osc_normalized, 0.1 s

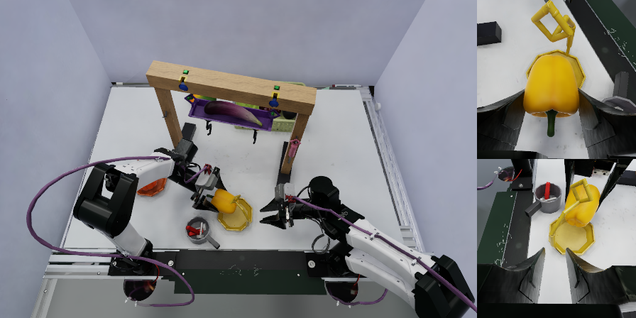R 120 -64 117, 3 97 -24, 100 -3 -2, 31. L 182 67 81, -35 -87 -34, -93 38 -1, 68. Camera -172 21 944, 51 -1 -86, 0 -100 1

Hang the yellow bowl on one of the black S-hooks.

[0.000, 0.000, 0.000, 0.000, 0.000, 0.000, 0.34, -0.005, -0.014, -0.005, 0.000, 0.000, 0.000, 0.41]
